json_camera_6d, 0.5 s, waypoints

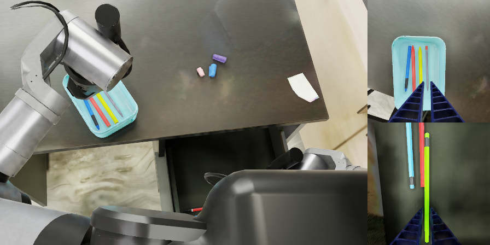R 219 221 1119, -28 39 88, -15 -92 36, 15. L -178 -84 840, -15 4 99, 81 -56 15, 14. Camera 1160, 6 -37 -93
{"right": {"position": [0.219, 0.221, 1.119], "rotation": [-0.948, 0.032, -0.318, -0.151, -0.922, 0.358], "gripper": 0.015}, "left": {"position": [-0.178, -0.084, 0.840], "rotation": [-0.562, -0.826, -0.047, 0.814, -0.562, 0.147], "gripper": 0.014}}

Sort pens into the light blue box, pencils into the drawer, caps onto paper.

{"right": {"position": [0.218, 0.217, 1.113], "rotation": [-0.947, 0.033, -0.320, -0.152, -0.922, 0.357], "gripper": 0.014}, "left": {"position": [-0.178, -0.084, 0.841], "rotation": [-0.564, -0.825, -0.046, 0.813, -0.564, 0.146], "gripper": 0.014}}
